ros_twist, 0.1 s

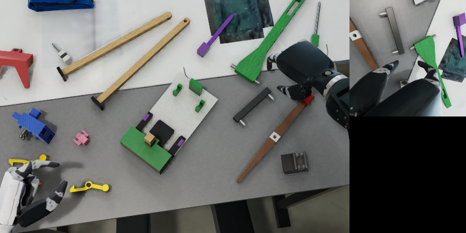R 514 -225 62, 14 17 -98, 91 36 20, 38, tips 21 88 174, 22 144 191, 2 93 123, -16 98 125, -34 101 121. L 340 217 155, 35 -93 -12, 81 24 54, 29, tips 12 91 169, 14 140 181, 20 94 118, 37 92 111, 53 94 119. Camera 182 26 1018, 27 -3 -96, -11 -99 0

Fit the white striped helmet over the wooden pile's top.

right_twist: {linear: {x: 0.018, y: -0.024, z: -0.001}, angular: {x: -0.17, y: 0.01, z: -0.06}}
right_gripper: {position: 0.035}
right_thumb: {thumb_x: 0.000, thumb_y: 0.000, thumb_z: 0.000}
right_index: {index_x: 0.000, index_y: 0.000, index_z: 0.000}
right_middle: {middle_x: 0.000, middle_y: 0.000, middle_z: 0.000}
right_ring: {ring_x: 0.000, ring_y: 0.000, ring_z: 0.000}
right_little: {little_x: 0.000, little_y: 0.000, little_z: 0.000}
left_twist: {linear: {x: -0.017, y: 0.027, z: -0.001}, angular: {x: -0.01, y: 0.01, z: 0.12}}
left_gripper: {position: 0.034}
left_thumb: {thumb_x: 0.000, thumb_y: 0.000, thumb_z: 0.000}
left_index: {index_x: 0.000, index_y: 0.000, index_z: 0.000}
left_middle: {middle_x: 0.000, middle_y: 0.000, middle_z: 0.000}
left_ring: {ring_x: 0.000, ring_y: 0.000, ring_z: 0.000}
left_little: {little_x: 0.000, little_y: 0.000, little_z: 0.000}
